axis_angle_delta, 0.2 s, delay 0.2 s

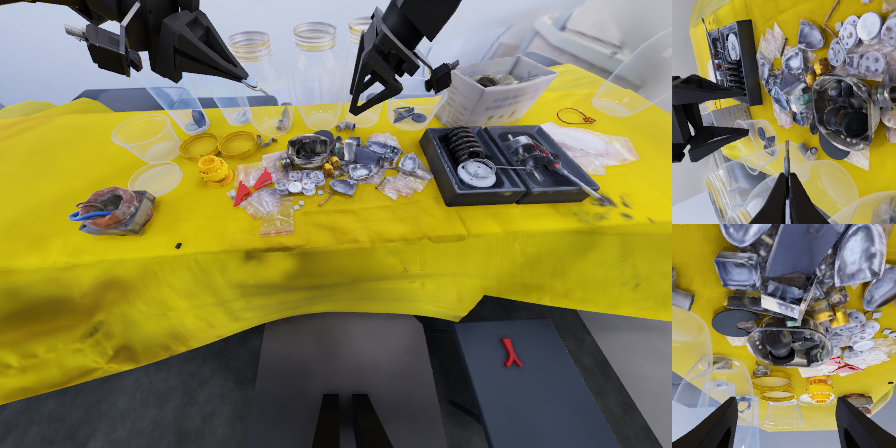R 553 -8 123, 2 52 -85, -100 5 1, 55. L 536 165 165, -7 -81 -58, 6 58 -81, 2. Base. Camera 215 26 289, 50 0 -87, 0 -100 -1

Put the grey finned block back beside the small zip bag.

right position: 0.5 -1.0 -2.2; rotation: -0.84 0.44 0.32 14.2; gripper: 5.6
left position: 2.3 3.9 1.2; rotation: 0.99 -0.11 -0.08 15.4; gripper: 0.0
